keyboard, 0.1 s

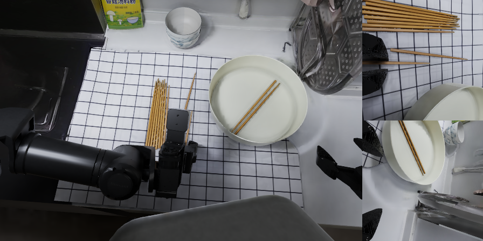R 387 643 204, -15 57 81, 98 -2 20, 92. L 13 750 234, 17 83 54, 98 -7 -20, 19. Camera 771, 0 93 38, 100 0 0

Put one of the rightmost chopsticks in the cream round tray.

L> f1
